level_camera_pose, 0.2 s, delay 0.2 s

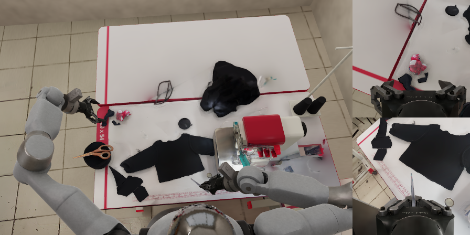R 99 1228 180, -54 84 6, 55 30 78, 7. L -381 1208 538, 46 87 21, 41 0 -91, 101. Camera 1326, -1 92 39, 100 1 0
R525807295446584506555530578007 L405802385546587521541500409101

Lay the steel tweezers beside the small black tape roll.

R512808333465593513542503591000 L405802385546587521541500409102
